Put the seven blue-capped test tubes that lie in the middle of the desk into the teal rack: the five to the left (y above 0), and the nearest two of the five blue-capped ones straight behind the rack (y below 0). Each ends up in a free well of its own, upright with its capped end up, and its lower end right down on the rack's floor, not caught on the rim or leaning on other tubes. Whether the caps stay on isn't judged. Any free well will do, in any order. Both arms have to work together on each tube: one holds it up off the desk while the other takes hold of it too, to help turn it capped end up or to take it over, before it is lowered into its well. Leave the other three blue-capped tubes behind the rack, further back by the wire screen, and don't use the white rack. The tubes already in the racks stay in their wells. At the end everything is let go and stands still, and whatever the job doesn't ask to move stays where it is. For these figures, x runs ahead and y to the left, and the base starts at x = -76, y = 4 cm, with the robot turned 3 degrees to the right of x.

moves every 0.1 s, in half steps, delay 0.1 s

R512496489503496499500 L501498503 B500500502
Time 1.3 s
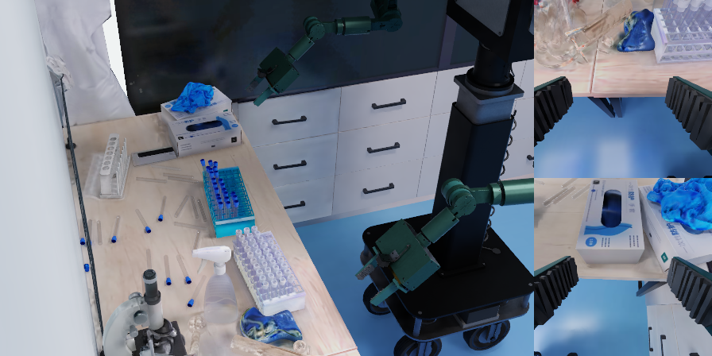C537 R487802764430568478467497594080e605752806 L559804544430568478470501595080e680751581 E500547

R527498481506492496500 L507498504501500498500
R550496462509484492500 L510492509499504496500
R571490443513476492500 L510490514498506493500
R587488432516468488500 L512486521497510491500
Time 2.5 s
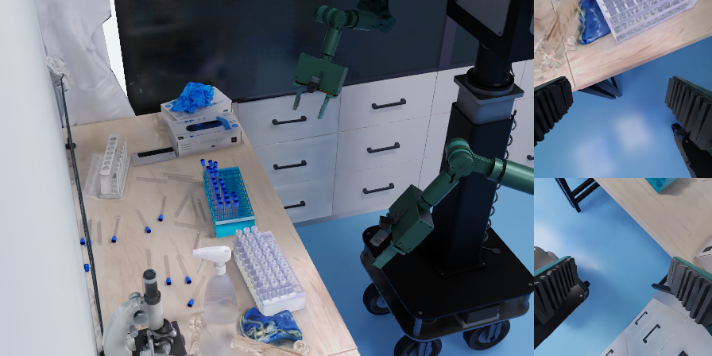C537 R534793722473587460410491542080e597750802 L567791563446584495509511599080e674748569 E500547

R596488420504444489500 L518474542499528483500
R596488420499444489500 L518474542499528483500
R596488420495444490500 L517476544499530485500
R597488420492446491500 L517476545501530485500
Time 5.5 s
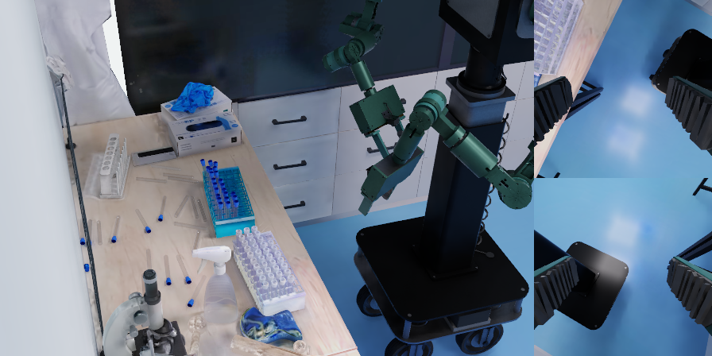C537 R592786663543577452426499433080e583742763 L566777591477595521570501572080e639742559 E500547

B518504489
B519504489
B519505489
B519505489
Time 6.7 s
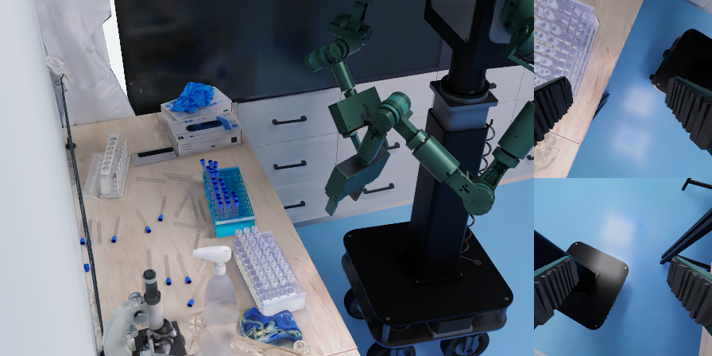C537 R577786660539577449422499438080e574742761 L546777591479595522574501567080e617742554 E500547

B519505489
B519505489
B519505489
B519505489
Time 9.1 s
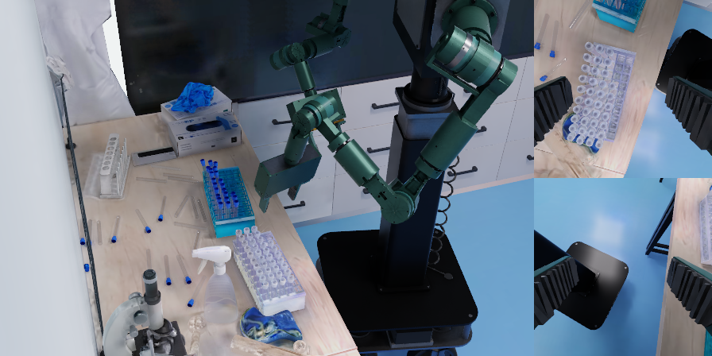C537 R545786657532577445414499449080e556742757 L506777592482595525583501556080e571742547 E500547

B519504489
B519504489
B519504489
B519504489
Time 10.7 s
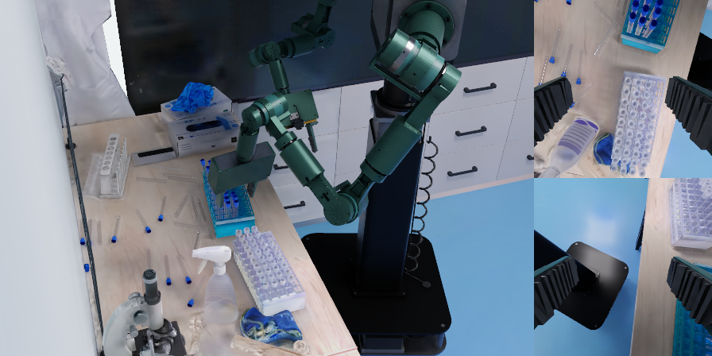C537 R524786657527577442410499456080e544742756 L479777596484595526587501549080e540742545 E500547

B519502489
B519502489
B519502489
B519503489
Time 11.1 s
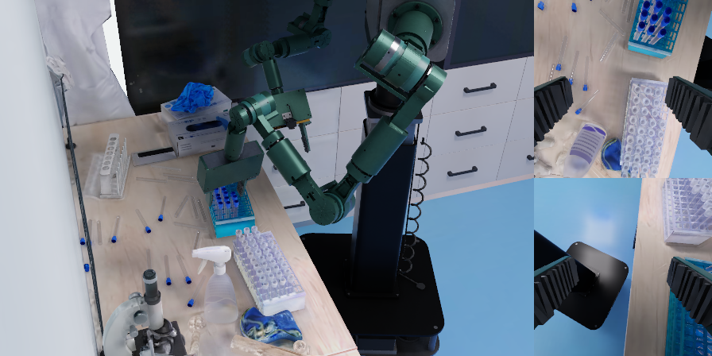C537 R519786658526577442409499458080e540742756 L473777598485595527588501547080e532742545 E500547

B519503489
B519503489
B519503489
B519503489
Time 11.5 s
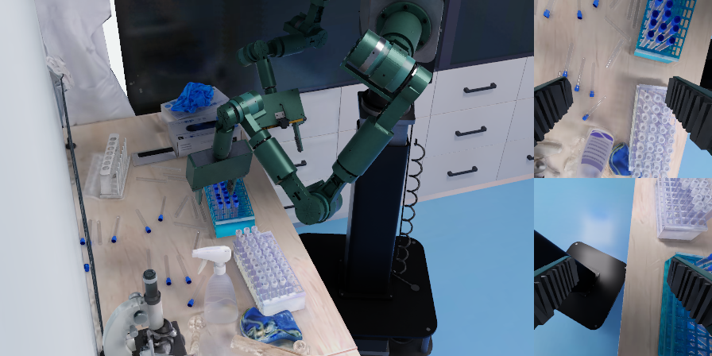C537 R514786658525577441408499460080e537742756 L466777599485595527589501545080e524742545 E500547

B519503489
B519503489
B519503489
B519503489
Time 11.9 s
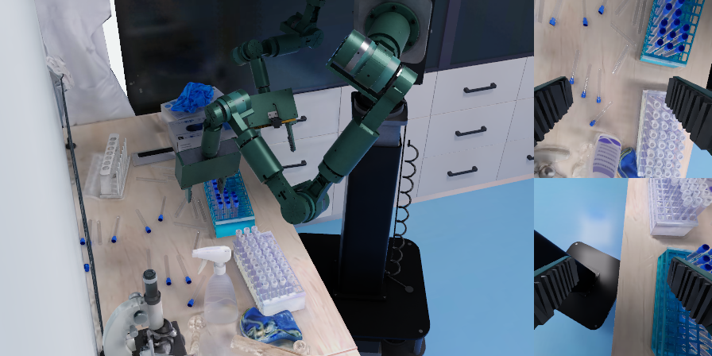C537 R508786659523577440407499462080e534742756 L459777601486595527590501543080e517742546 E500547

B519503489
B519503489
B519503489
B519503490
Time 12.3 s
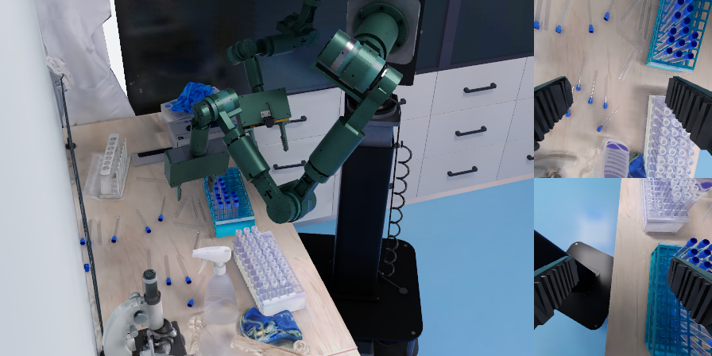C537 R503786660522577440407499464080e531742756 L453777603487595528591501541080e509742546 E500547

B519503490
B519503489
B519503489
B519503489
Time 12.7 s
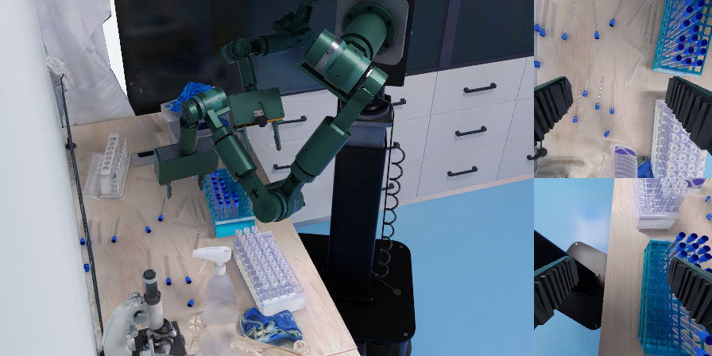C537 R498786660521577439406499466080e528742756 L447777605487595528592501539080e502742547 E500547

B519503489
B519503489
B519503489
B519503489
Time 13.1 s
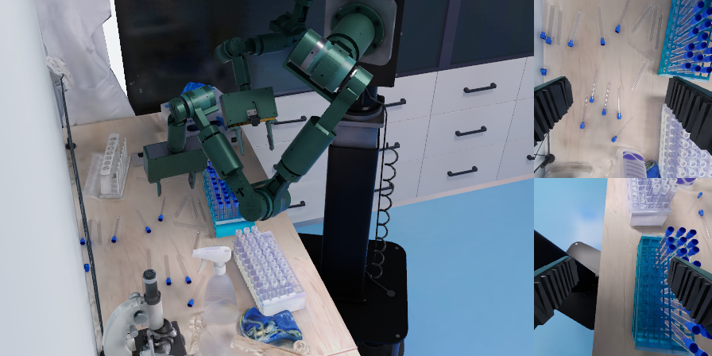C537 R493786661520577439405499468080e525742757 L440777607488595528593501537080e494742548 E500547

B519503489
B519503489
B519503489
B519503489
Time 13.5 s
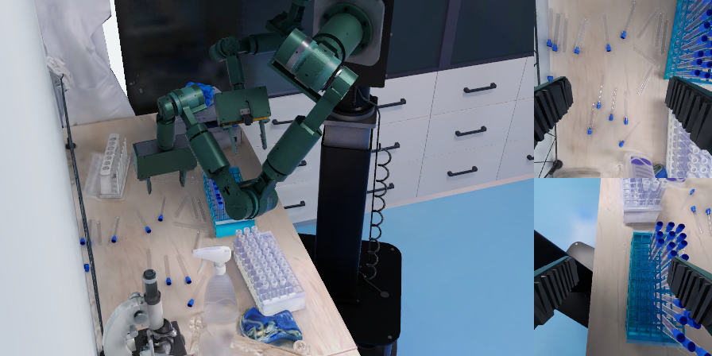C537 R488786662518577439404499471080e522742757 L434777609488595528594501535080e486742549 E500547

B519503489
B519503489
B519503489
B519503489
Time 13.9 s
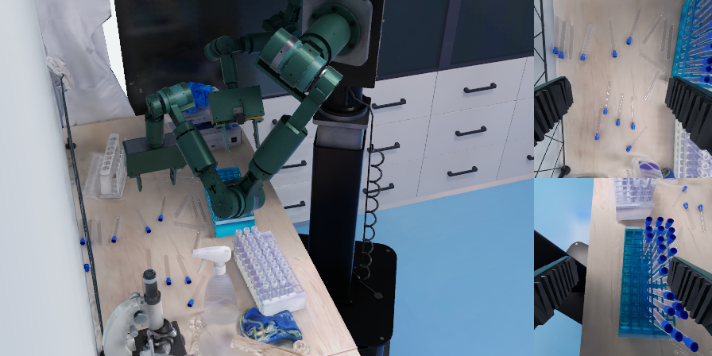C537 R483786664517577438404499473080e519742757 L428777611489595529594501533080e479742550 E500547

B519503489
B519503489
B519503489
B519503489
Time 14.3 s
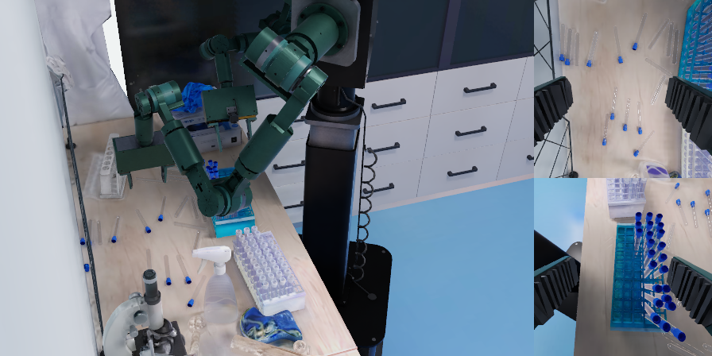C537 R477786665515577438403499475080e516742758 L421777614490595529595501531080e471742552 E500547

B514502492
B509501495
hold
hold
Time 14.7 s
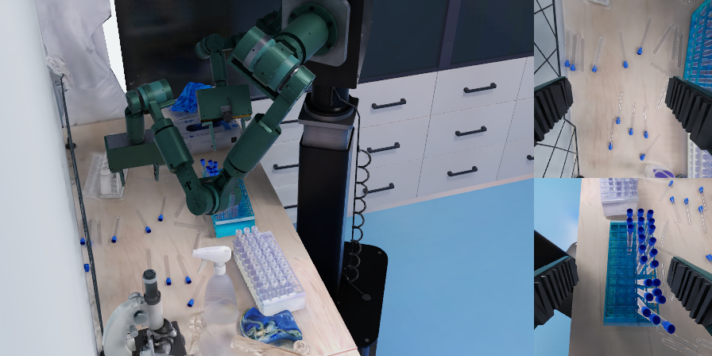C537 R474786666514577438403499476080e514742758 L417777616490595529596501530080e466742553 E500547

hold
hold
hold
E558590
E558590
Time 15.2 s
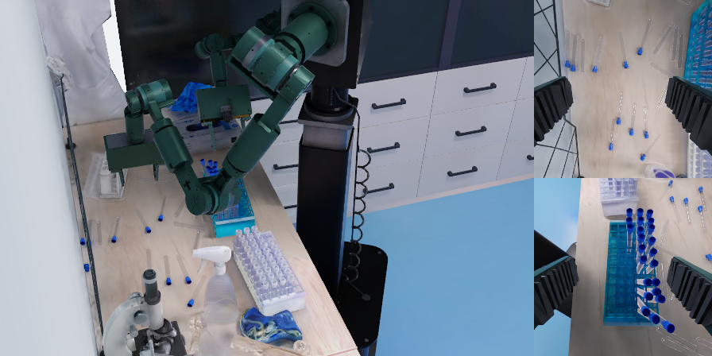C537 R474786666514577438403499476080e514742758 L417777616490595529596501529080e465742553 E501549

E520544
E501508
hold
hold
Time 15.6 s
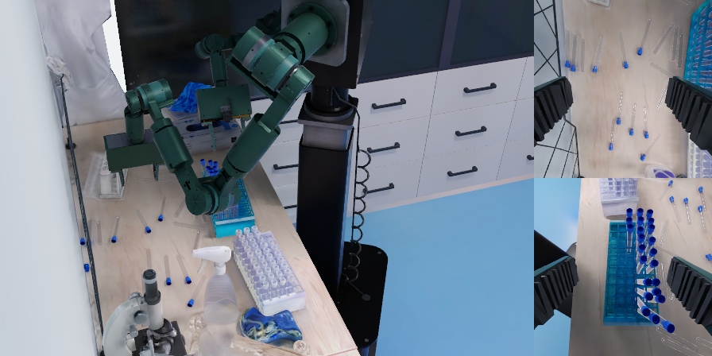C537 R474786666514577438403499476080e514742758 L417777616490595529596501529080e465742553 E511565

L502508512500502500468
L504516522500504500468
L507532546500506500477
L509548568500510500489
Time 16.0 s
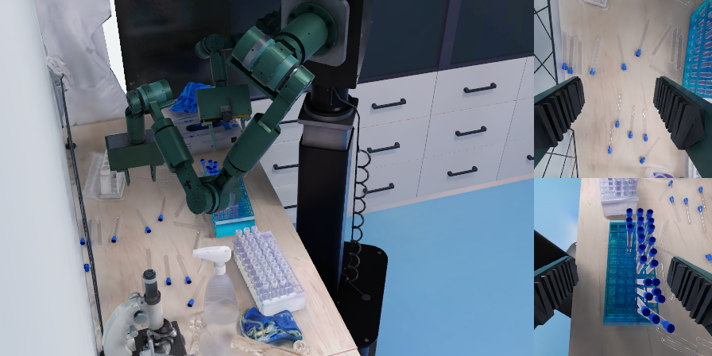C537 R474786666514577438403499476080e514742758 L417780619491595529596501528056e466742555 E511565

L514558584498514500500
L514564590498516500500
L514566592498518500500
L514570592498520498500
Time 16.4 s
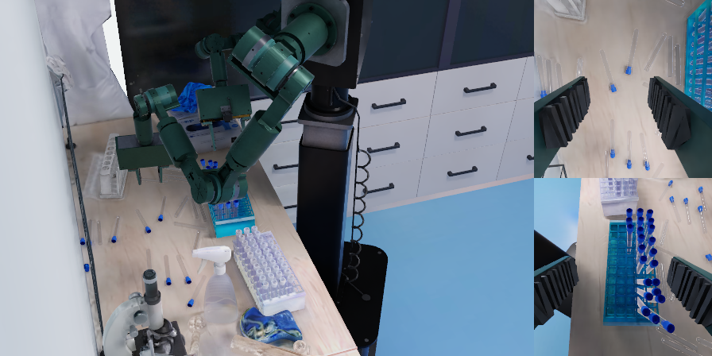C537 R474786666514577438403499476080e514742758 L420793637495596528598500517049e467743566 E511565

L514576586500518498500
L512580580500516500500
L509580560498514500500
L505578542500512500500
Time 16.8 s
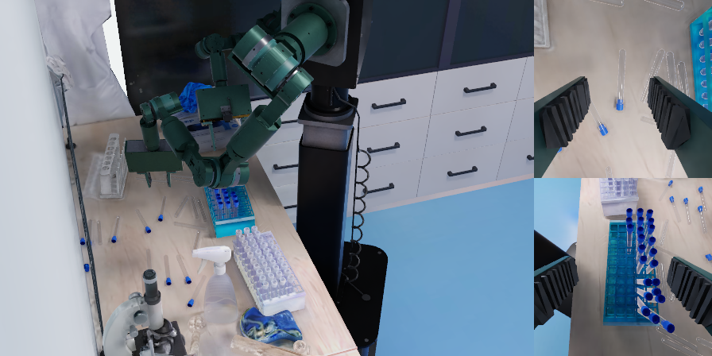C537 R474786666514577438403499476080e514742758 L423811654499596528600500504049e466742578 E511565

L504556524500506500500
L502534508
L500516502
hold
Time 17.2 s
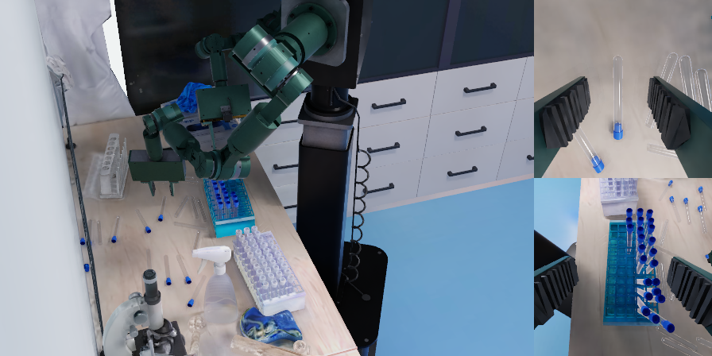C537 R474786666514577438403499477080e514742758 L423822658500596527600500501049e467741584 E511565

hold
hold
L498506500500502500476
L498514500500502500476
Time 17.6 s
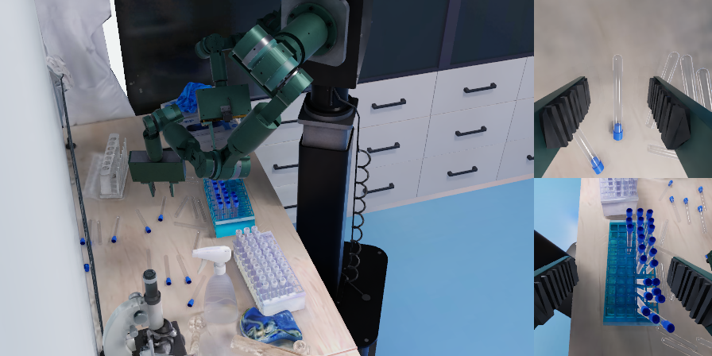C537 R474786666514577438403499477080e514742758 L423822658500596527600500500044e467741584 E511565

L496526500500500500485
L496536500500502502495
L498536500
L500532500
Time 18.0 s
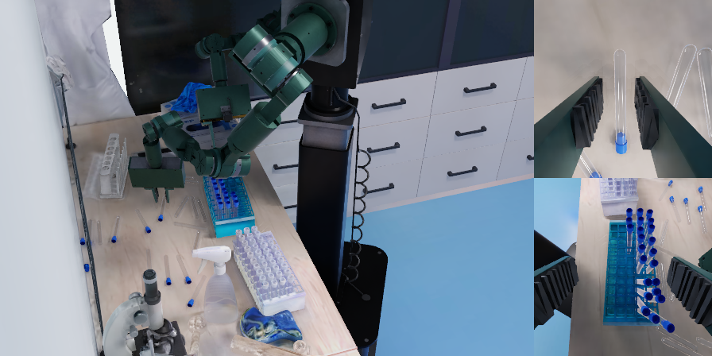C537 R474786666514577438403499476080e514742758 L422828658500596527600500499026e467740586 E511565

L500522500
L500512502
L500504502
hold
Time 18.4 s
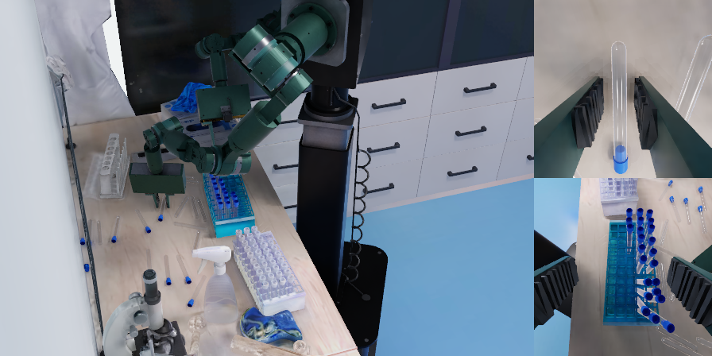C537 R474786666514577438403499476080e514742758 L422833658500596527600501499025e467740587 E511565

hold
hold
L500500500500500500482
L500500500500500500482
L500500500500500500491
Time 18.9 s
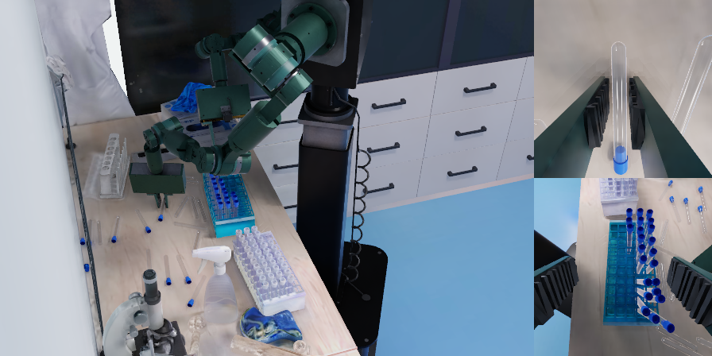C537 R474786666514577438403499476080e514742758 L422833658500596527600501499014e467740587 E511565

hold
hold
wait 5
R500500500500500500460 L500484500
R500500500500500500460 L500468500
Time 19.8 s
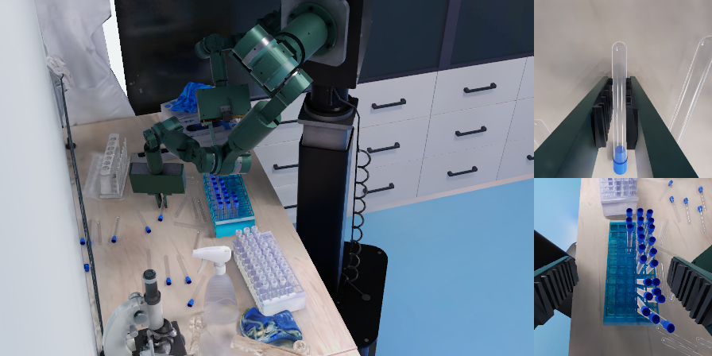C537 R474786666514577438403499476075e514742758 L423832659500596527600501498011e467740586 E511565

R500500500500500500460 L504446486502524512490
R500500500500500500463 L507426472505548526490
R500500500500500500475 L515442456503556534504
R500498500500502500486 L519458448503560540500
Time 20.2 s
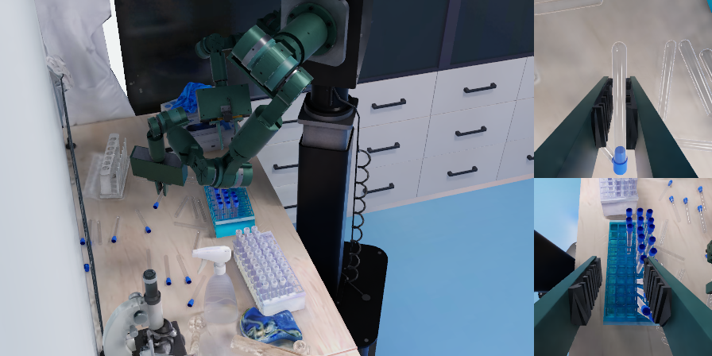C537 R474786666514577438403499477032e514742758 L424819657494595531596515474011e469743576 E511565

R496492498500502500495 L521468448501558542490
R492486496e484492504 L521470450499556546490
R486480488500504500500e480490500 L525470455497554550504
R482476482500506500500 L525470459495550550500
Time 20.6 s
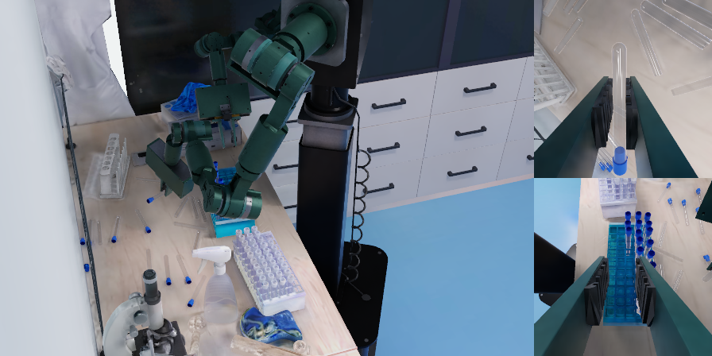C537 R473784665514577437403499478023e512741758 L428811646477590538565543437011e474745554 E511565

R475474475500508500500 L527470465491548552490
R469474467500510500500 L531470469489546556490
R465474459500510500500 L533468473487542560504
R463474455500512500500 L533468475485540562500
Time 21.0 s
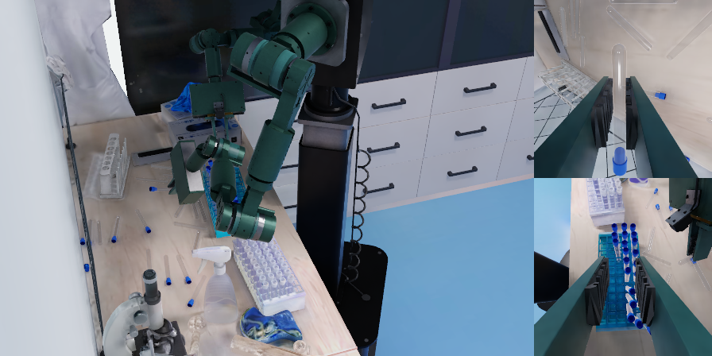C537 R467779659510577437401500484023e508738754 L434804640456578544516555418011e482744538 E511565

R463476453500512500500e469472475 L540468483483536562490
R463478455500512500500e467470479 L542468485481530562490
R467480459500510502500 L546466491480526564504
R473484463500508502500 L548464495478522567500
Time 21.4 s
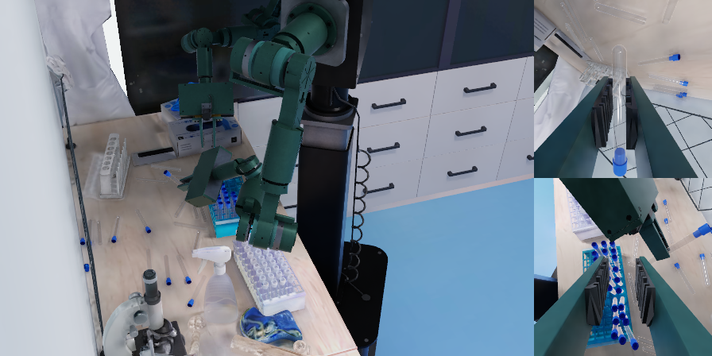C537 R459774650504577436400500493023e503733747 L442796636434557549469539413011e493743530 E511565

R479488470 L548466499477516563490
R481490476500504500500e476478495 L548466503479512558490
R488494484e476482507 L536474505485506540504
R492494490 L522484505491502524500
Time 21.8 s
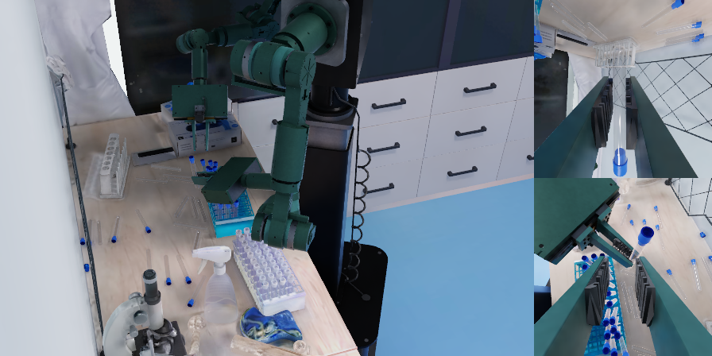C537 R455772643502577436400499496023e499728743 L452790636420532550449506414011e501744532 E511565

R496496496 L510492504496502510490
hold
L500500500500500500504
hold
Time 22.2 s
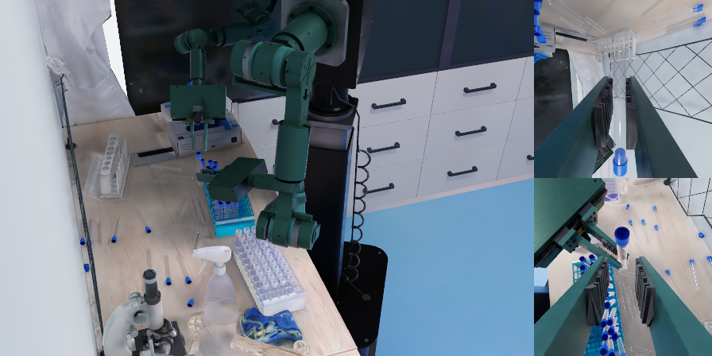C537 R454772643502577436400499497023e498727743 L454788636418528550448500414011e503745534 E511565

L500500500500500500490
hold
L500500500500500500504
R500504494498502500500
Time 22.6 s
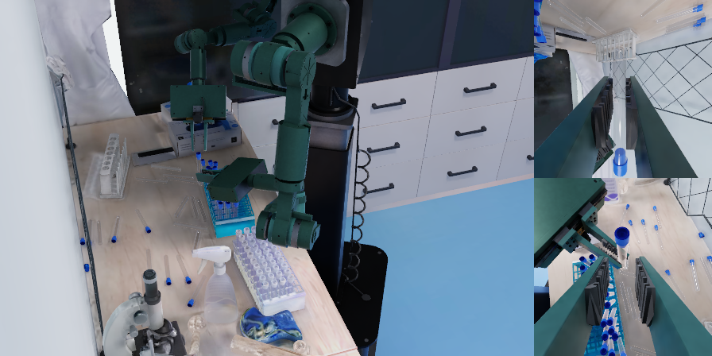C537 R454772643502577436400499497023e498727743 L454788636418528550448500414011e503745534 E511565

R500508488 L500500500500500500490
R501518476498500498500 L500498498
R503526466498500496500e488482484 L500498500500500500504
R503522472e486482492
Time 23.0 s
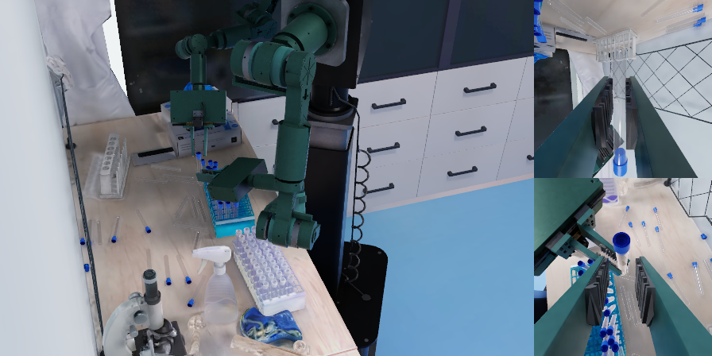C537 R454775639502576435400500498023e498726741 L454788636418528550448500414011e503745534 E511565

R500514482 L500500500500500500490
R500508492
L500500500500500500504
hold
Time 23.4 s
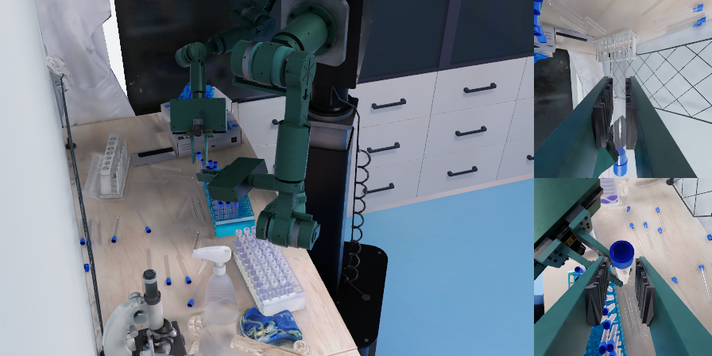C537 R454778636502576435400501498023e497724740 L454788636418528550448500414011e503745534 E511565

L500500500500500500490
hold
R500500500500500500484 L500500500500500500504
R500500500500500500484
